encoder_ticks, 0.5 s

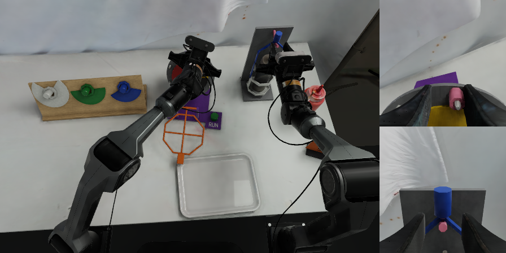R joints 6 101 -56 3 -38 -3, 518 -278 274, 100 2 -3, 2 -100 0, 34. L joints -40 134 -121 43 36 -41, 548 -39 205, 84 -14 -52, -29 -93 -21, 29. Camera -5 -8 871, 42 0 -91, -2 -100 -1
2113,3199,1411,2087,1616,2014,34,1593,3573,673,2541,2463,1577,29

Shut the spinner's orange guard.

2113,3199,1411,2087,1616,2014,34,1556,3456,839,2565,2465,1500,50
